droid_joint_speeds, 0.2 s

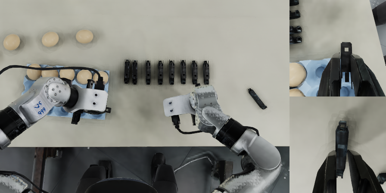R joints -68 -61 71 -10 -4 42 73, 264 -192 19, -1 -5 -100, 99 14 -2, 14. L joints -92 73 -89 -6 -50 12 -53, 252 63 91, -11 -63 -77, -99 16 1, 13. Camera 152 -2 864, 17 -6 -98, 0 -100 6

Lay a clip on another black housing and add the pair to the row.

[0.04, 0.44, -0.04, -0.13, 0.08, 0.79, -0.07, 1.00, 0.00, 0.00, 0.00, 0.00, 0.00, 0.00, 0.00, 1.00]
